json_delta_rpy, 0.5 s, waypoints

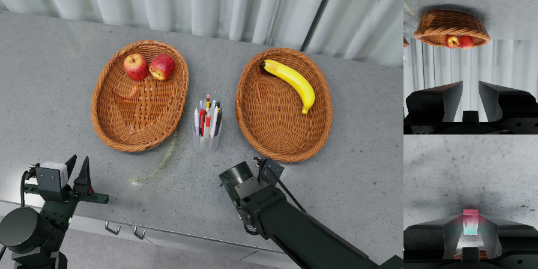R 298 -105 13, 38 -17 -91, 40 92 0, 20. L 284 293 159, 98 0 -19, 0 100 -1, 25. Camera 93 10 775, 42 5 -90, 14 -99 1

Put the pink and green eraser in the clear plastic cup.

{"right": {"position": {"x": -1.0, "y": -0.6, "z": 56.1}, "rotation": {"roll": 4.4, "pitch": 1.8, "yaw": -4.0}, "grip": 0.00}, "left": {"position": {"x": -0.1, "y": -0.1, "z": -0.9}, "rotation": {"roll": 0.0, "pitch": 0.4, "yaw": -0.2}, "grip": 0.30}}
